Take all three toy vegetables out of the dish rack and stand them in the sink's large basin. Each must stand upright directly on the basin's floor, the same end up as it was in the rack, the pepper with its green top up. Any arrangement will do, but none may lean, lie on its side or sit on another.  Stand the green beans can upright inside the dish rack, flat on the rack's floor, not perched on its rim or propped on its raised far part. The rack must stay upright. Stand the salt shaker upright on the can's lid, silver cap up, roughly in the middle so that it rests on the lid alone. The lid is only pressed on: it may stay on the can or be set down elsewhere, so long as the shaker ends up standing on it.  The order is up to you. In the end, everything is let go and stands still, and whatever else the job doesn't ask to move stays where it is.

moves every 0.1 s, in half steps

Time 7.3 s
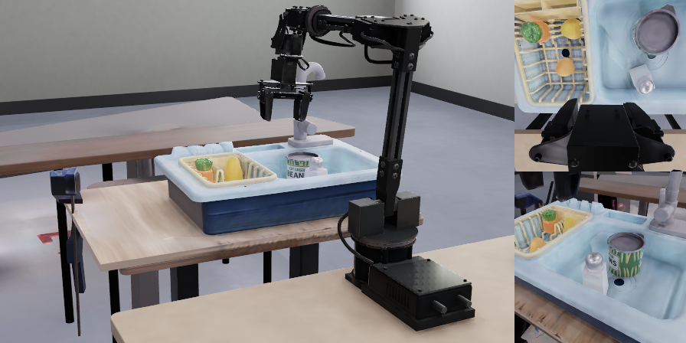C516 R511567566492599493407490466050

R480522497500510497500
R463544497503524493500
R469536498503516493500
R466538497501516494500
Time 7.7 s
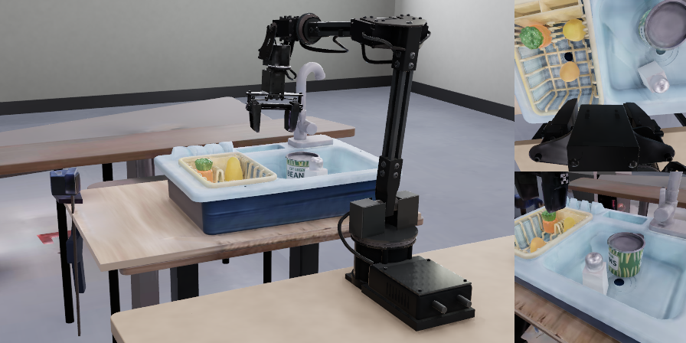C516 R506572564494600495403493477050

R457548502504528495500
R459546498503522493500
R462542495503518493495
R464540499504520495495
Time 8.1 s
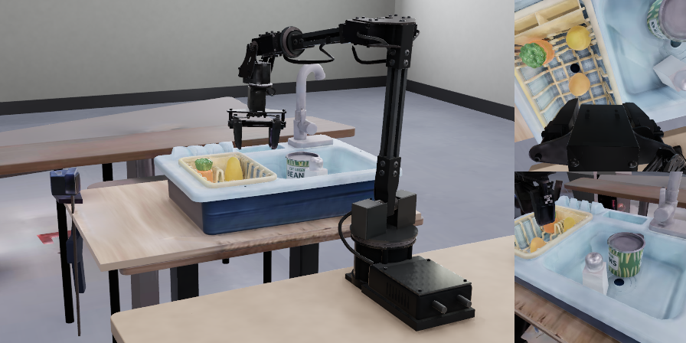C516 R499580563497600498400497493048

R467538499502518496500
R473532500502514496500
R484522502500508497500
R485518503502508499500
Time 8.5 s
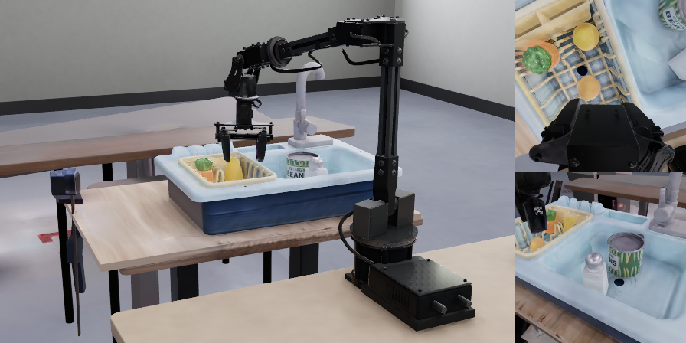C516 R494584562499600498400499501046

R483516507503512500500
R485516506502510499500
R486514508502508499500
R484512509504508499500
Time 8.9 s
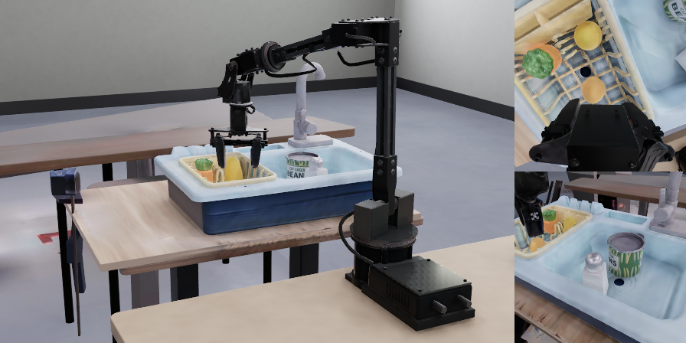C516 R492587562501600498400501506046

R484512509504508499500
R486512508503508500500
R490506510504506502500
R493502510
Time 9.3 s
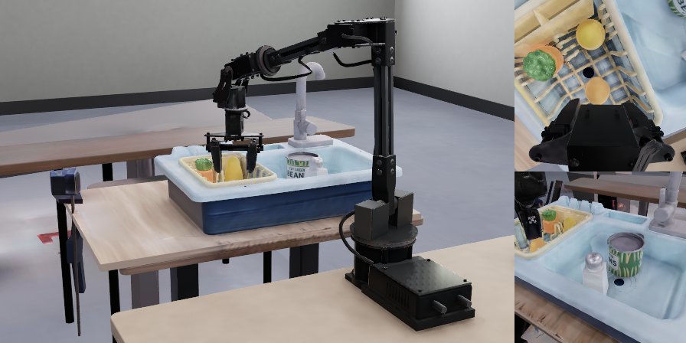C516 R490589561501600498400502509046

R495500511
R497500510
R497500510
R497502507
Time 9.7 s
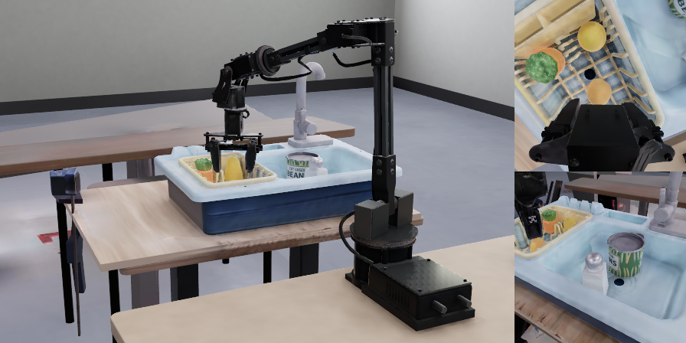C516 R490589562501600499400501510046

R499502506
R501500504
hold
hold
R504522502498502501500
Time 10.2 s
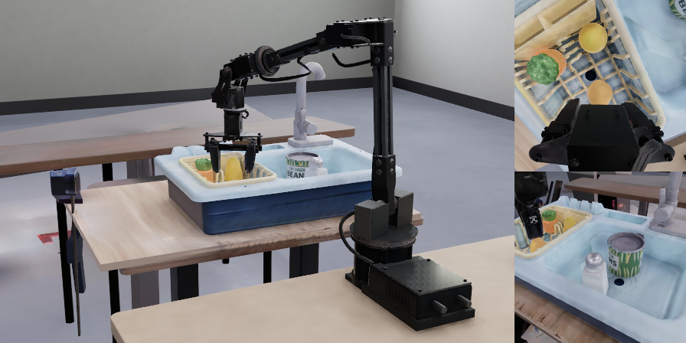C516 R489589563500600501400500510046

R507544503496502501500
R507544500
R508536497
R505522496
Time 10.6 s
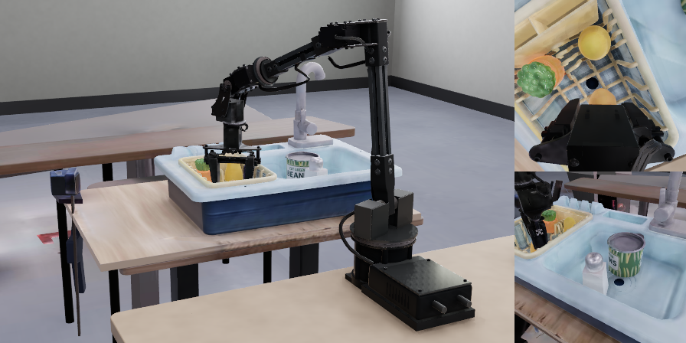C516 R489595563500600500401500510046

R505514496
R503508498497502500494
R503506498497502500494
R505506496497500500488
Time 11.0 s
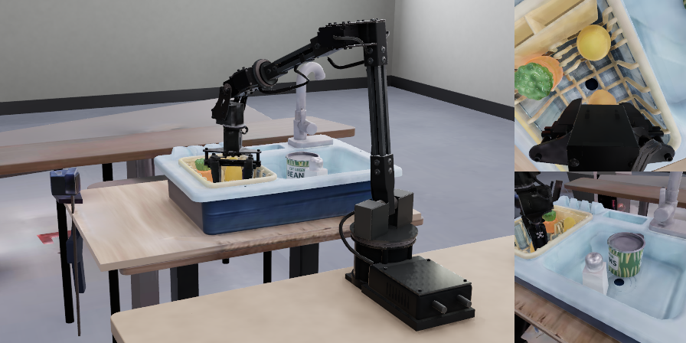C516 R489596563500600500401500510039

R503504498497500500488
R505504496497502500488
R503502498499500498488
R500502497500500500488
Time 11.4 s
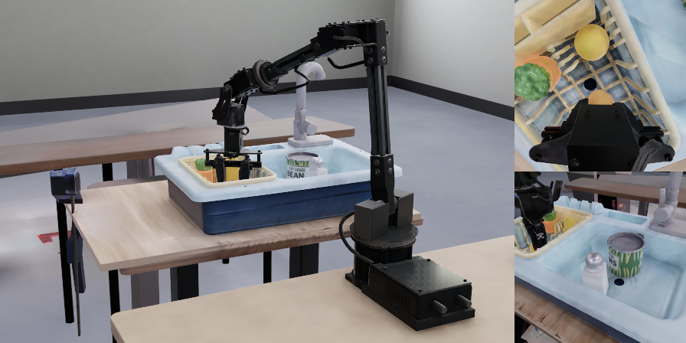C516 R490597563500600500401500511026

R500502497500500500488
R499500498500500500488
R500500500500500500488
R499500498500500500494
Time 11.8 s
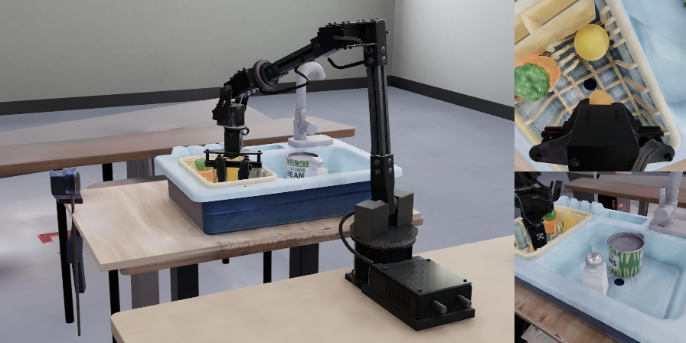C516 R490597563500600500401500511024

R500500500500500500494
R500466500501500502494
R498434501501500502504
R500428500
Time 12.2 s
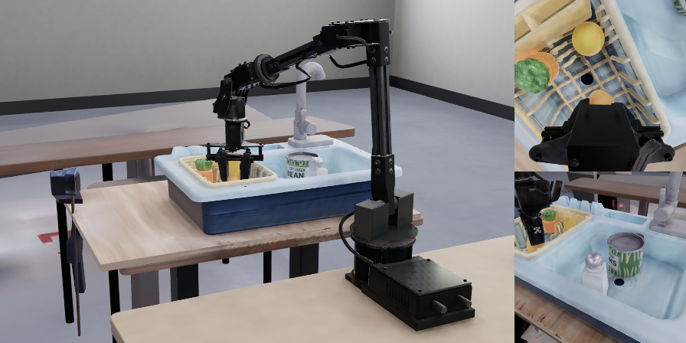C516 R490592563502600498401502511024

R497428502
R500460500
R498482501
R500492500
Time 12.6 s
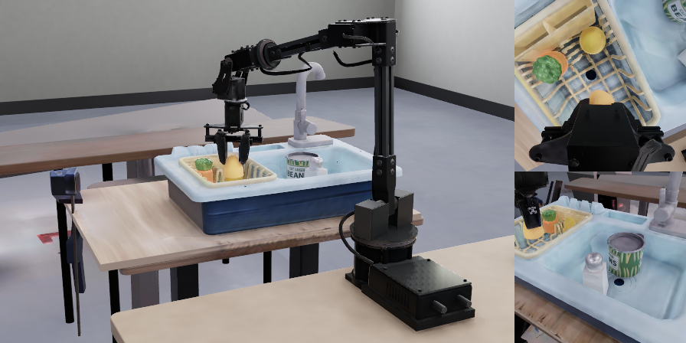C516 R490585563500600500401500511024

R500492500
R500494500
R500494500
R500496500
hold
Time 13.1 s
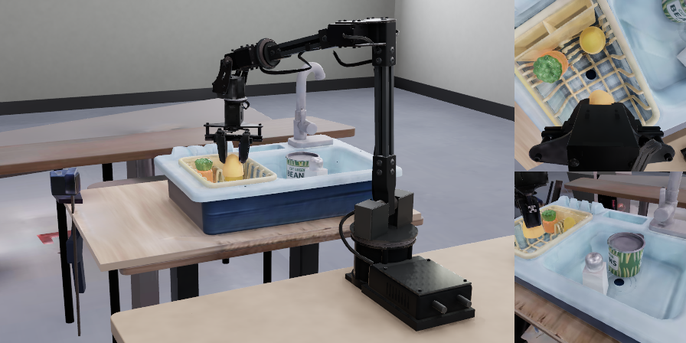C516 R490585563501600499401501511024

hold
R503472500
R508448501
R533452511
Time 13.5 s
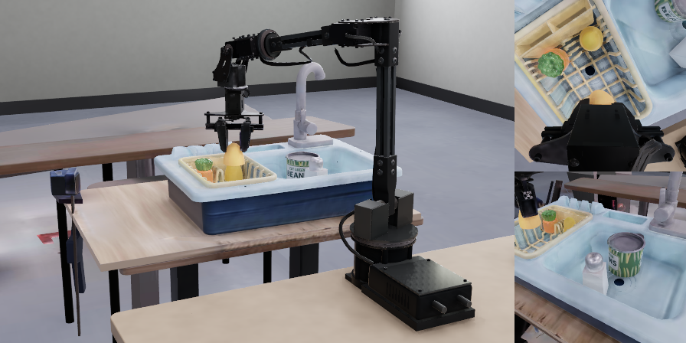C516 R491579563501600499401501510024

R558470519500500500500
R557484518
R558496522
R566504524501500502500
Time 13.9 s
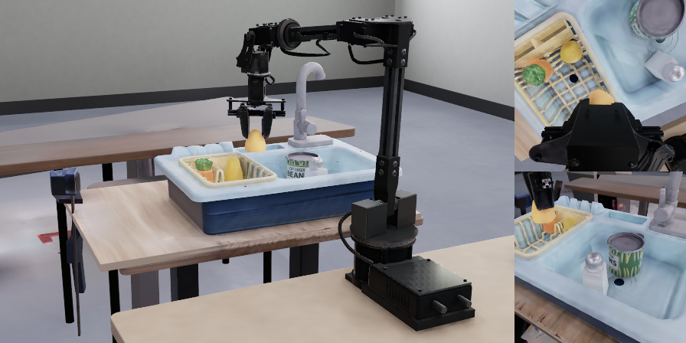C516 R501575567500600499400500509024

R573506526
R574504528
R573504529
R573506529
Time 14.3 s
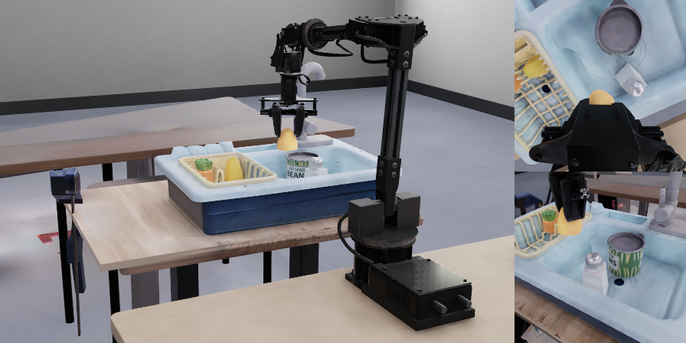C516 R516575572500600498400500509024

R574506530504504499500
R573506533504504499500
R573508533
R570522528
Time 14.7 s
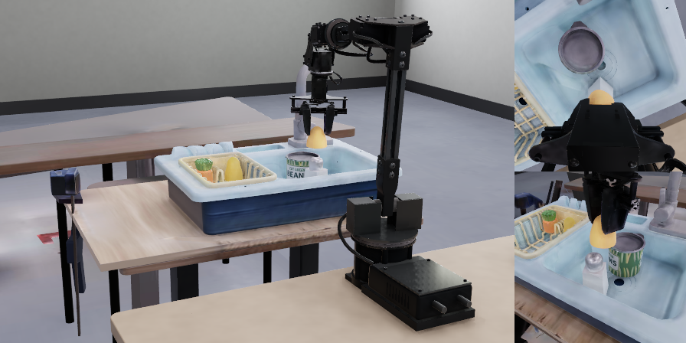C516 R529576577499600500400499509024

R569534524
R557538518497504500500
R536554509
R516564505
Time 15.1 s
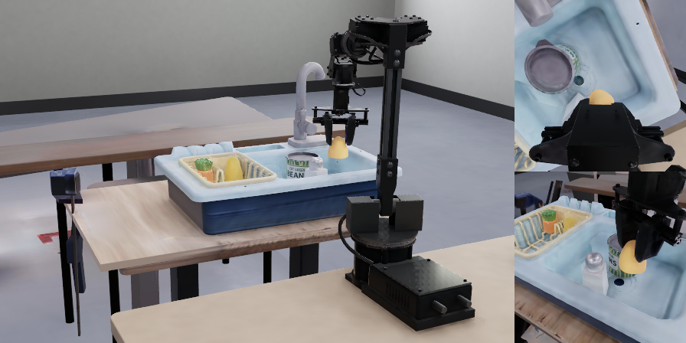C516 R538583580499600501401499511024

R507564500
R503552500
R503544500
R503538500
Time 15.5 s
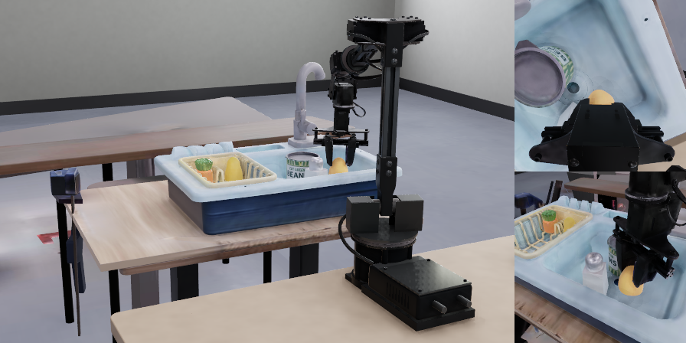C516 R538592580499600500401499511024

R503530500
R503526500
R502524499
R500518500
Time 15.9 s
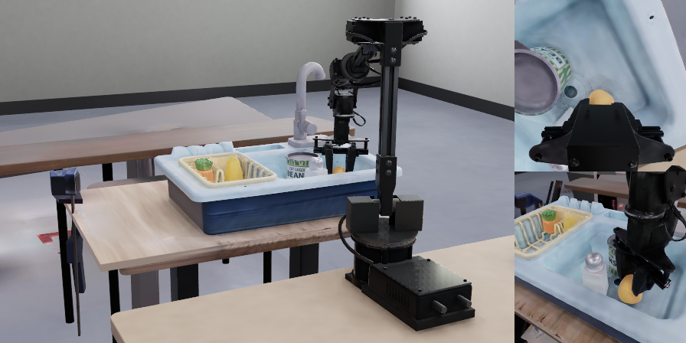C516 R538595580499600500401499511024

R501516502
R501520502
R502518499
R502514499
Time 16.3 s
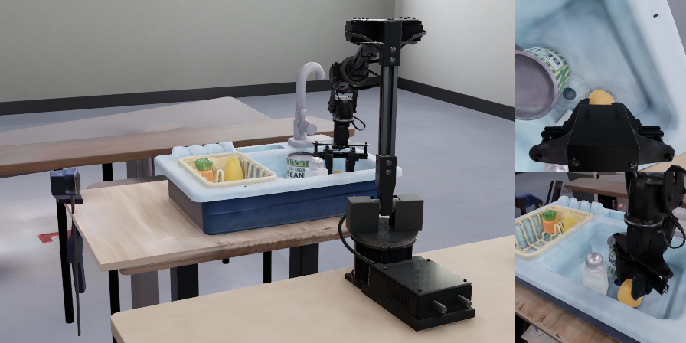C516 R538597580499600500401499511024

R501512502
R500510500502498499515
R501508502502498499515
R502508499500500500510
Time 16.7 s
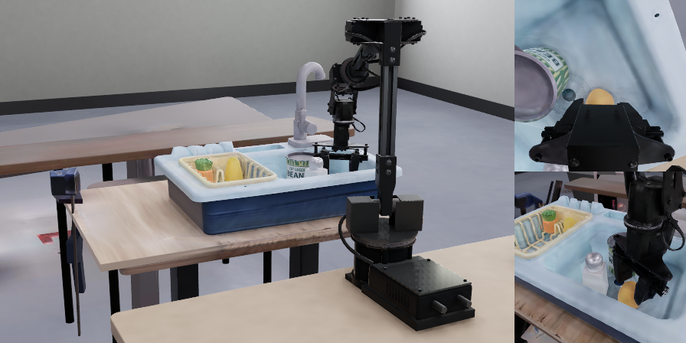C516 R538598581499600500401499511037

R502508499
R500508500
R501506502
hold
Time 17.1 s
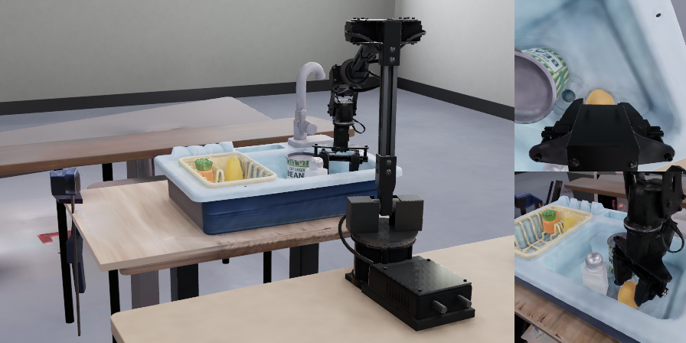C516 R538599581499600500401499511038

hold
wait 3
R500464500
R500428503503498500500
R473414497504508502500
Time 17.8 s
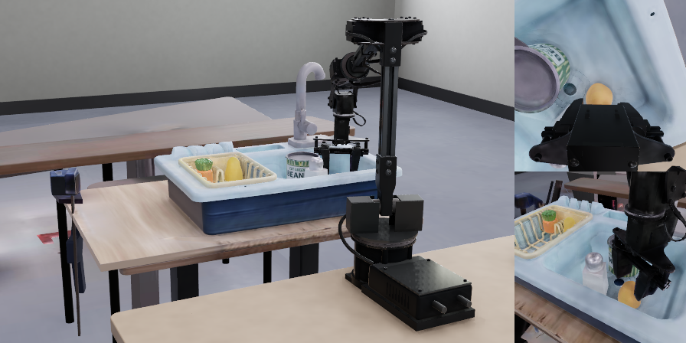C516 R538593580500600499401500512038

R448408496507518507500
R431438493508524511500
R419466494511522512500
R429480494509516509500
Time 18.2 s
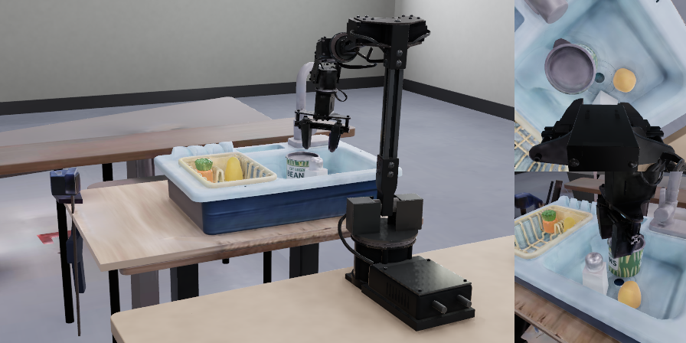C516 R527583579494600503405494530038

R429482494507518510500
R424482491508522511500
R430482492508518511500
R430484492507516510505
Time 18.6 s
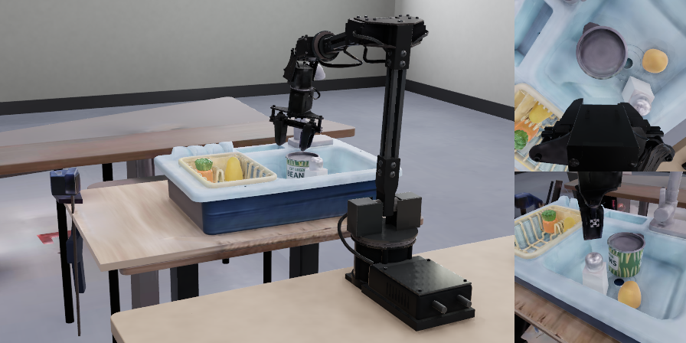C516 R515581578490599508412487545039

R424486493509522509505
R435490492506516505500
R434488491507514507500
R428486493507522510500
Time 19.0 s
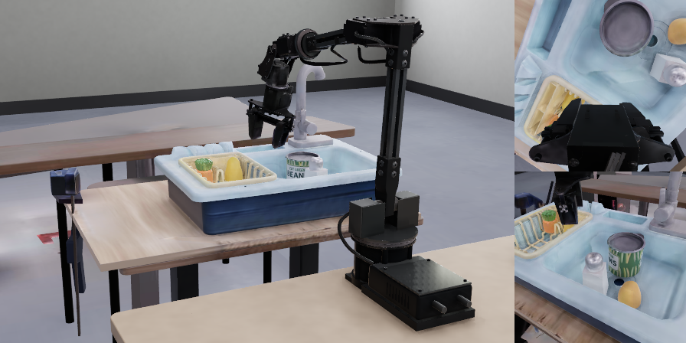C516 R502579577486598515422479559042

R431486490506518508500
R431488490507516507500
R424486491507520510500
R430488489507516510500
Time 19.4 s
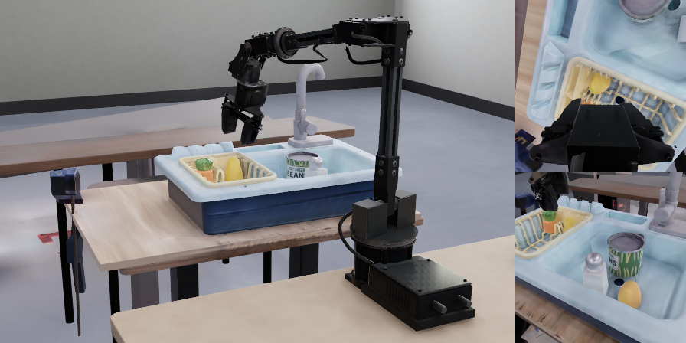C516 R490577576483596522435472570042

R435496488506516508505
R440502489505516506505
R444504491505512506500
R458502493505508504500
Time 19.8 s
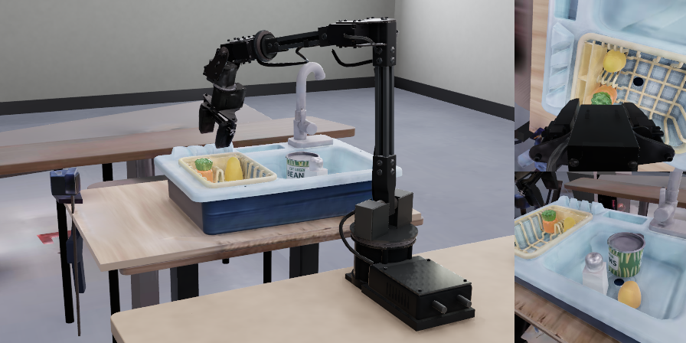C516 R480578574482595526445468577047

R476510495
R486518495501502502500
R492518496
R494516495
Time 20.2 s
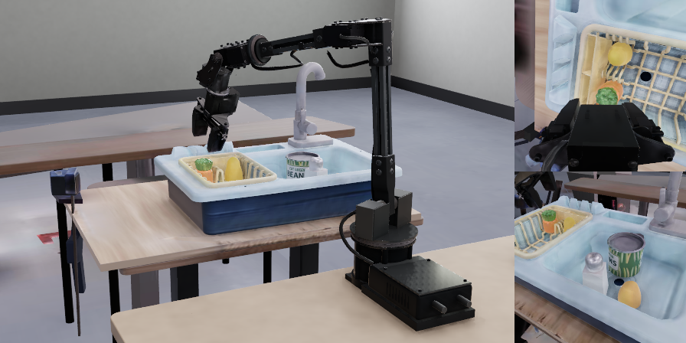C516 R477580575480594529447465578047

R494516495
R494514495
R495514494500502497500
R495512494
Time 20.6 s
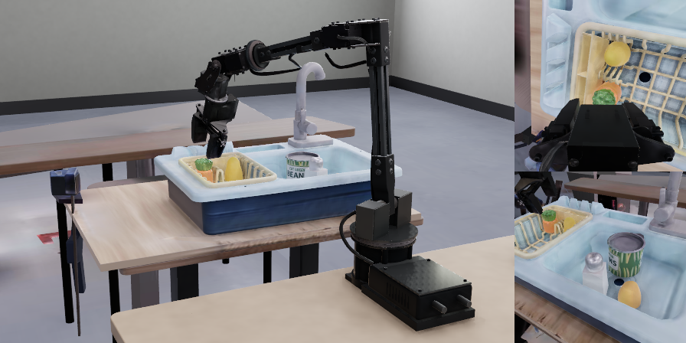C516 R477582574481594529448466578047

R495506496
R495502496
R498500497
R498500497
R498500497
R496500498
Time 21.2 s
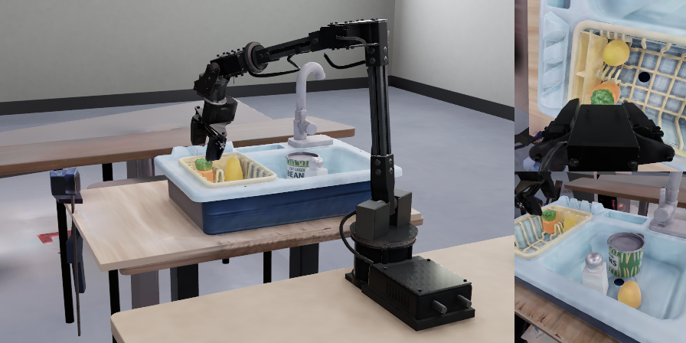C516 R477583574482594529448466578047

R498500497
hold
hold
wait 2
R498514504498500501500
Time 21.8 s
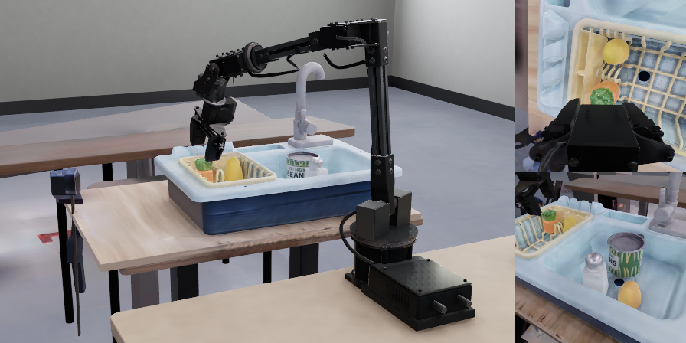C516 R476583574481594529448465578047

R497530510
R499534508
R499530508
R500518507
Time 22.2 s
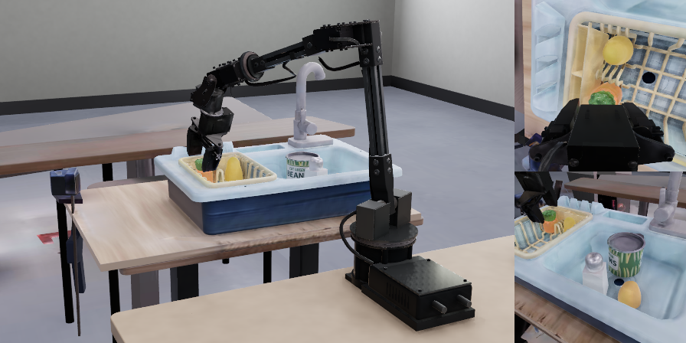C516 R475589575481594529447466578047

R502512506
R504506505500500500494
R502502503500500500494
R502502503500500500488
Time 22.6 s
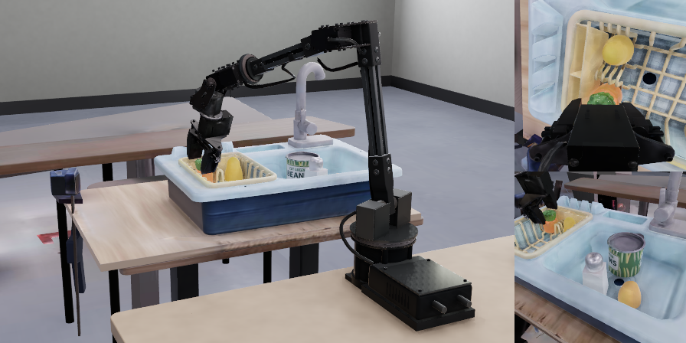C516 R474589575481594529447466577040

R502502503500500500488
R504502502500500500488
R504500502500502500488
R502500503500502500488
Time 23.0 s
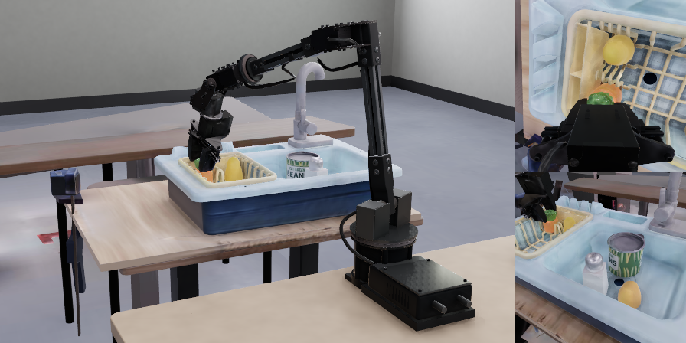C516 R474590575480594529447465577029

R503502500499500498488
R503502500499500498488
R501500502500500500494
R501500502500500500494
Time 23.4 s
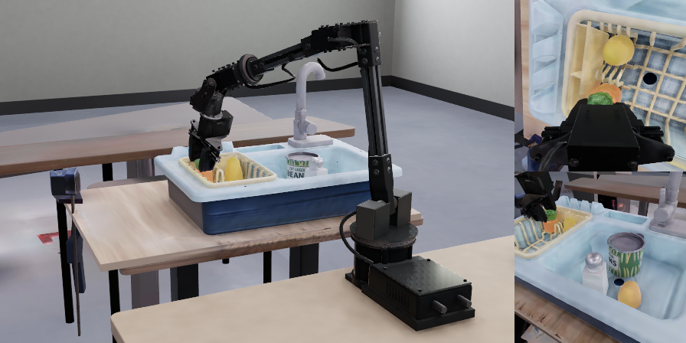C516 R474590575480594529447465577028

R500478500498502501494
R497452500500502503504
R500450500
R497450500
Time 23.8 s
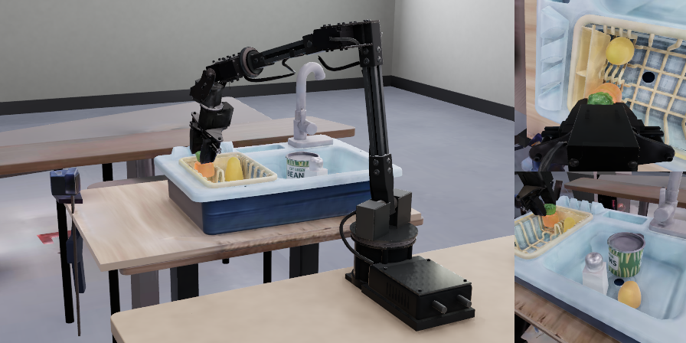C516 R475585575482594528448467578028

R497466500
R499484498
R498492497
R498492497
R498490497
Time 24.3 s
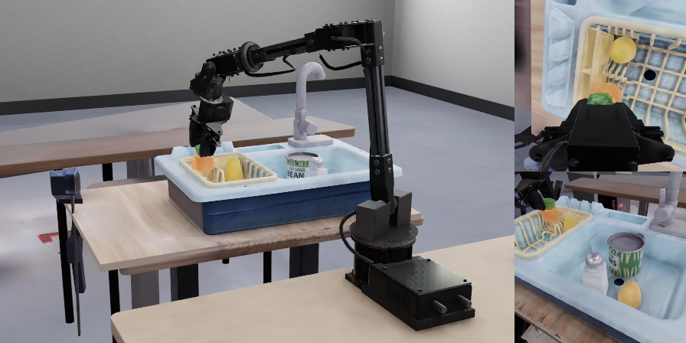C516 R475583575482594528448466578028

R498492497
R499492498
R499496498
R499498498
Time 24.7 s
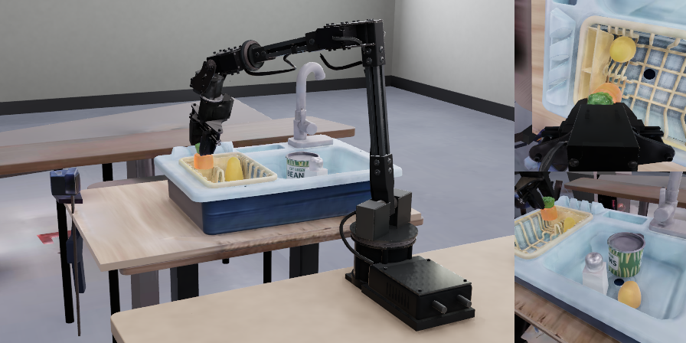C516 R475582575481594528448466578028

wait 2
R510476500
R521454502501504502500
R544466506502508503500
R567488508501512502500
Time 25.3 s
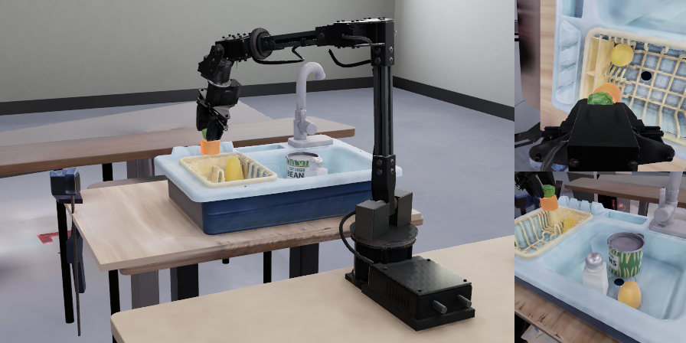C516 R480576575481594529450465579028

R572500507500512500500
R572504507500510500500
R572504507501510502500
R577502508502514503500
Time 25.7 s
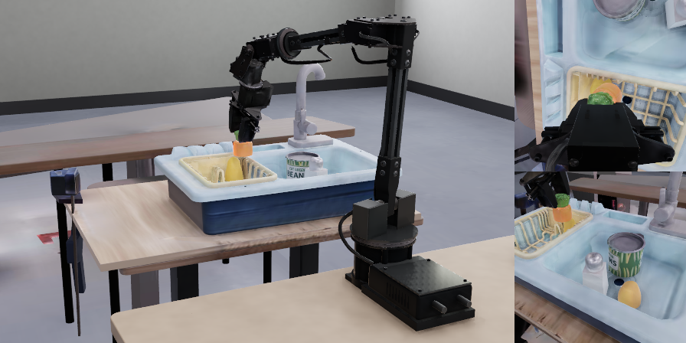C516 R494576576484594529455467583028

R579506510501514502500
R579508510501514502500
R575510508501514502500
R556534506501510502500
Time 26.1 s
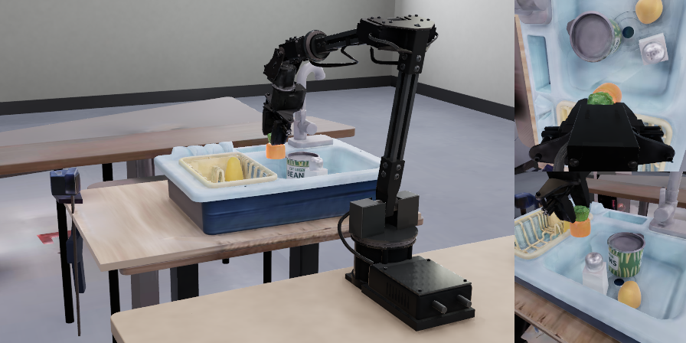C516 R508578577486594530461466586028

R536552506501506502500
R526558501497504500500
R514536502
R507532503
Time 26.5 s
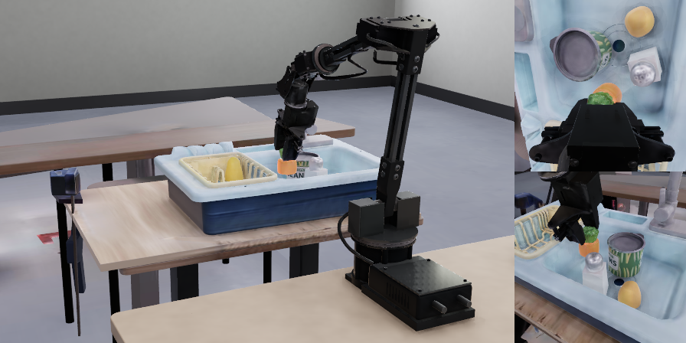C516 R513585577486594531463466587028

R502536503502502499500
R503538500
R503532500
R504528502
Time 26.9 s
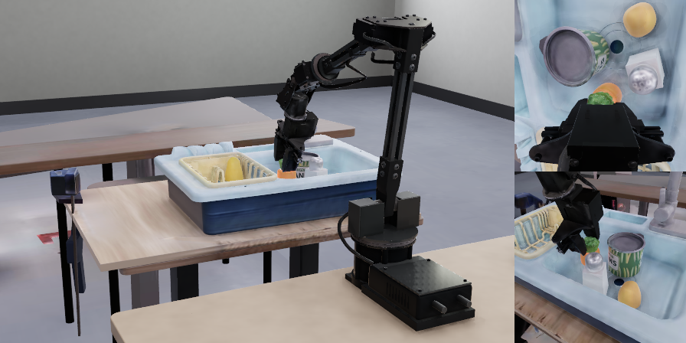C516 R512591578485594531463466586028

R504524502
R503518500
R503518500
R503520500
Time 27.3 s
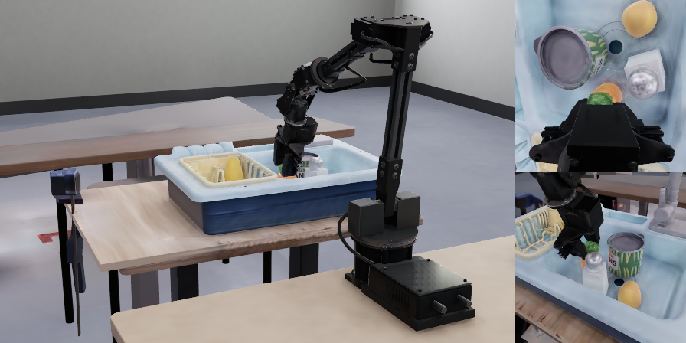C516 R512593578485594531463465586028

R503520500
R503516500
R504514502
R503512500500502497514
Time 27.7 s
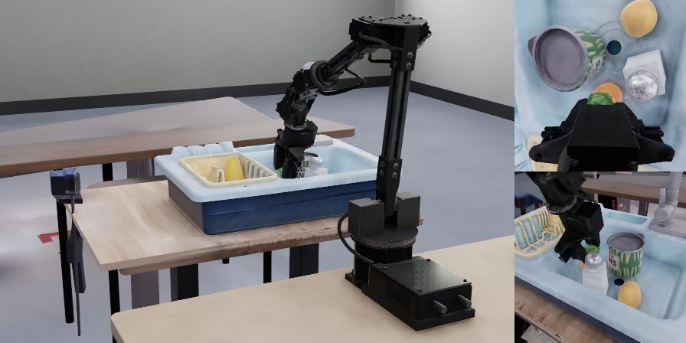C516 R513594578486594531463466587030

R503510500500502497514
R503508500500500497509
R503508500
R501508502
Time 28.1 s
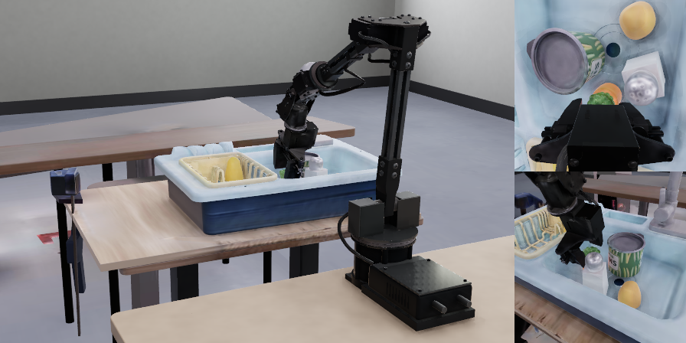C516 R513595578487594531464466587040

R500506500
R502504499
hold
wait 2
R493472500500498503500
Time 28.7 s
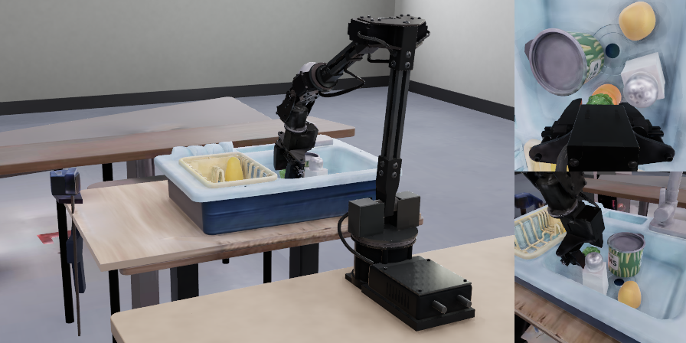C516 R513596578487594531463467587040

R486444498501496504500
R467434499497498500500
R450426506496500498500
R435446505492496496500
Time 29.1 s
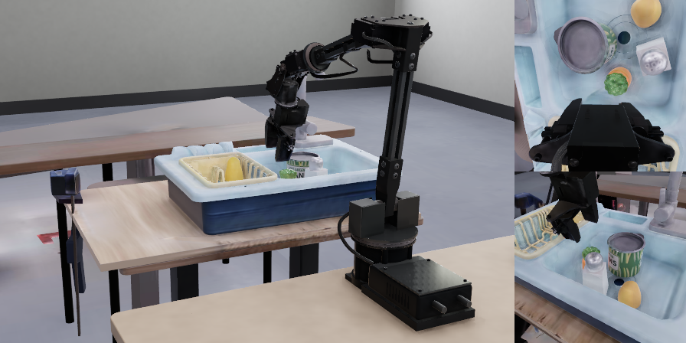C516 R507584579487595529464469588040

R429464504492496496500
R437480501492496496500
R446490500492496496500
R456496500493496497500
